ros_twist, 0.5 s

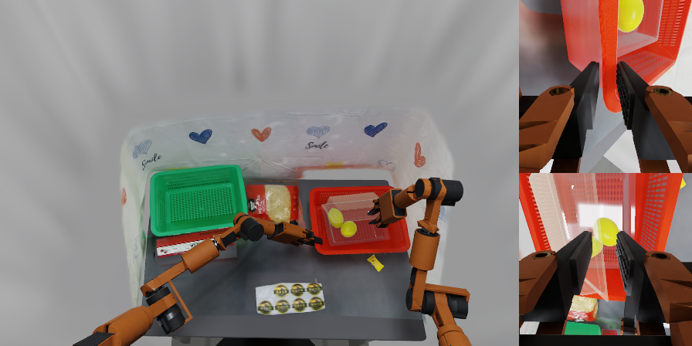R 528 -331 214, 18 8 -98, -98 -4 -18, 23. L 482 -159 100, 3 -79 -62, 3 -62 79, 16. Camera 49 54 1330, 50 -1 -87, 1 -100 2

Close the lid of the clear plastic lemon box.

right_twist: {linear: {x: 0.086, y: 0.007, z: -0.049}, angular: {x: -0.03, y: 0.14, z: 0.00}}
right_gripper: {position: 0.023}
left_twist: {linear: {x: 0.000, y: 0.000, z: 0.000}, angular: {x: 0.00, y: 0.00, z: 0.00}}
left_gripper: {position: 0.012}
